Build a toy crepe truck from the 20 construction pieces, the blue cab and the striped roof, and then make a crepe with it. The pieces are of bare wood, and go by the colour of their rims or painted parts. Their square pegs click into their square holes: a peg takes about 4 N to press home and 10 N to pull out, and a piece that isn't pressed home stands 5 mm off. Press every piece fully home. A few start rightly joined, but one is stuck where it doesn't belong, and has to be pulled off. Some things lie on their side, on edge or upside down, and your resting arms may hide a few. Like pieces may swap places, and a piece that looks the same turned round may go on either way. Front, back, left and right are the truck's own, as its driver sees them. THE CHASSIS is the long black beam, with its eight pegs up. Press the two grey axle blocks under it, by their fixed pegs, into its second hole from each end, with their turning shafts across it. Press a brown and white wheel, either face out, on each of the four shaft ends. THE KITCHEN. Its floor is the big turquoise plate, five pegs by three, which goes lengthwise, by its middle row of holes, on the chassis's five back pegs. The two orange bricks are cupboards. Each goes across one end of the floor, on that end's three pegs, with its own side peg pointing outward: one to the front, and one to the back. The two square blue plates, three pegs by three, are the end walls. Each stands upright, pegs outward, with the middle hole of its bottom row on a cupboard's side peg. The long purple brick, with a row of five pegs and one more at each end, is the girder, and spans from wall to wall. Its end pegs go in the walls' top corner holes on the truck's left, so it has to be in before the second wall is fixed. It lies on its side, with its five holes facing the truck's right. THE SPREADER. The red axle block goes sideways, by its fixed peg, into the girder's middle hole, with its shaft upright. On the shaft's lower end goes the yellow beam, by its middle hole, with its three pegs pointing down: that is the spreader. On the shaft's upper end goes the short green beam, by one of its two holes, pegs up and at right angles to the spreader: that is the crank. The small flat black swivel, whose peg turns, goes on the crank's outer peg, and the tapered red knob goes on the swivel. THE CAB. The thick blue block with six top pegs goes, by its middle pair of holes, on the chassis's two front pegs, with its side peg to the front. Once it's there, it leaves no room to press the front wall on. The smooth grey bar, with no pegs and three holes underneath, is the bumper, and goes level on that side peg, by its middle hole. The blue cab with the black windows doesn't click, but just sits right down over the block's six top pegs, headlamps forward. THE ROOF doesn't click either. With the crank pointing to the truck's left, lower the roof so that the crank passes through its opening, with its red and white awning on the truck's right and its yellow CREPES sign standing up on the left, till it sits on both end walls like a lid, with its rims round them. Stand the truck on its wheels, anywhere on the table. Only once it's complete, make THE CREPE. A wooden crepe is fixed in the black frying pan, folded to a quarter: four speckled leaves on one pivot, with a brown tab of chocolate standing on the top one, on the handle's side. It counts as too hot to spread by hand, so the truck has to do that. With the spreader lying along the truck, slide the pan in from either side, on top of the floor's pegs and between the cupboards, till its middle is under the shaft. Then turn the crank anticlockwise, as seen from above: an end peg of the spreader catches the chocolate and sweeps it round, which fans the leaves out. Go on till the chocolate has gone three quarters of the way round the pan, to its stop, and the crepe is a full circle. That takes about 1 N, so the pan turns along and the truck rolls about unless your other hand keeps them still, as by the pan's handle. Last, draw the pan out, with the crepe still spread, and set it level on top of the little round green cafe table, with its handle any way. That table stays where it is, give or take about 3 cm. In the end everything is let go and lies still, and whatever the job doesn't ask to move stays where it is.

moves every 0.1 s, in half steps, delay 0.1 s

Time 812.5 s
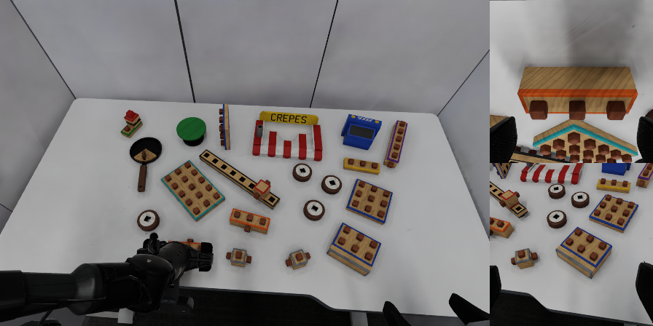C556 R563619268487552584599506512099 L466665300504587548401499511088

L501518510
L503514508
L505512508
L505512508
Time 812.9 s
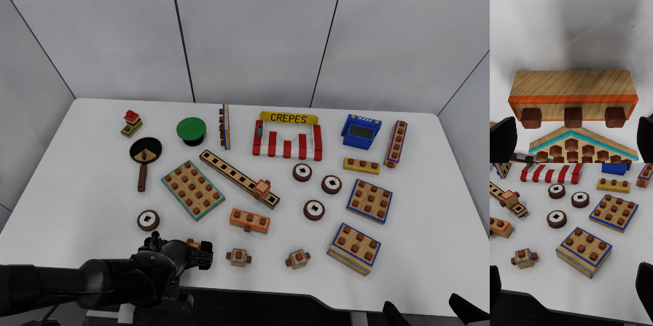C556 R563619268487552584599506512099 L466668301503588548401497512088

L505514508
L504510506
L504508504
L502506502498500498460
